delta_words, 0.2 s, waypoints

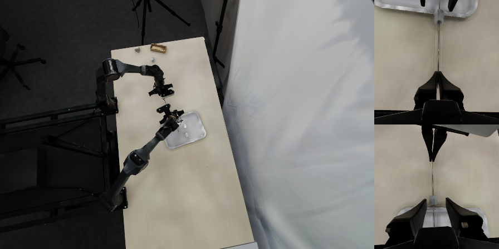R -102 1134 404, -9 83 54, 90 -16 40, 44. L -165 1154 534, 11 95 -29, -91 -3 -41, 2. Camera 1200, 0 96 28, 100 0 0

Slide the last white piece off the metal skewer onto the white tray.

R left 7 down 17 away 4 tipnear 1 open 1 L right 0 tipaway 0 close 2
